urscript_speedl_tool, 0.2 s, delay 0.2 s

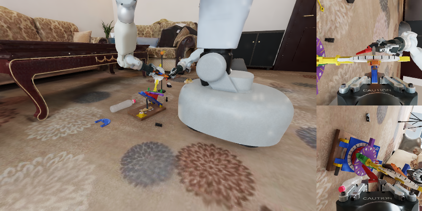R 78 245 1138, -66 35 -66, -2 -89 -45, 22. L 13 185 1023, 73 38 57, 25 -92 30, 13. Camera 474, 0 41 91, 100 0 0

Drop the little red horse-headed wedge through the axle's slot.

speedl(in_tool([-0.145, 0.148, 0.036, -0.30, 0.29, -0.83]), a=5) # right
rq_move(255) # right
speedl(in_tool([0.000, 0.000, 0.000, 0.00, 0.00, 0.00]), a=5) # left
rq_move(255) # left
